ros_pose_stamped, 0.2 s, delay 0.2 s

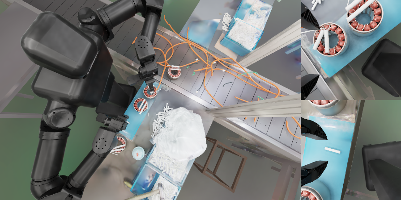R 196 -219 68, 0 0 -100, 11 99 0, 50. L 307 85 112, 0 0 -100, -55 84 0, 94. Camera 371 -159 825, -4 18 -98, 98 21 0
right_pose: {position: {x: 0.1961, y: -0.2188, z: 0.0676}, orientation: {x: -0.056, y: -0.998, z: 0.001, w: 0.001}}
right_gripper: {position: 0.0497}
left_pose: {position: {x: 0.3067, y: 0.0846, z: 0.1121}, orientation: {x: 0.285, y: -0.959, z: -0.001, w: 0.001}}
left_gripper: {position: 0.0944}

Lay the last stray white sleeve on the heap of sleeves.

right_pose: {position: {x: 0.1953, y: -0.2185, z: 0.0557}, orientation: {x: -0.056, y: -0.998, z: 0.000, w: -0.004}}
right_gripper: {position: 0.0282}
left_pose: {position: {x: 0.3068, y: 0.0848, z: 0.1121}, orientation: {x: 0.285, y: -0.959, z: -0.001, w: 0.001}}
